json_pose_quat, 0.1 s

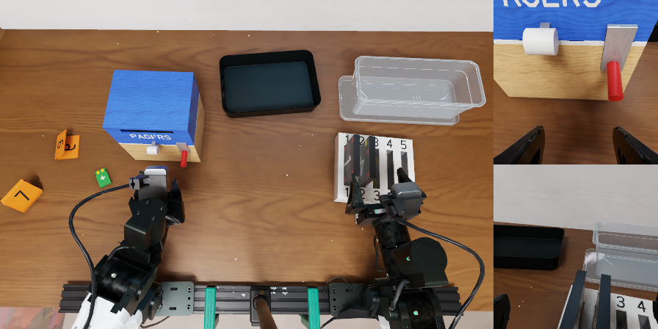R 243 -227 180, 99 10 -9, 10 -99 6, 91. L 244 216 118, 85 2 -53, 2 -100 -2, 45. Camera 62 33 786, 32 0 -95, 1 -100 0
{"right": {"position": [0.243, -0.227, 0.180], "rotation": [0.014, -0.734, -0.058, -0.676], "gripper": 0.091}, "left": {"position": [0.244, 0.216, 0.118], "rotation": [0.012, -0.874, -0.005, -0.486], "gripper": 0.045}}

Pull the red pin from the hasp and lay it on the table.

{"right": {"position": [0.243, -0.227, 0.181], "rotation": [0.015, -0.734, -0.058, -0.677]}, "left": {"position": [0.252, 0.198, 0.125], "rotation": [0.003, -0.873, 0.001, -0.487]}}
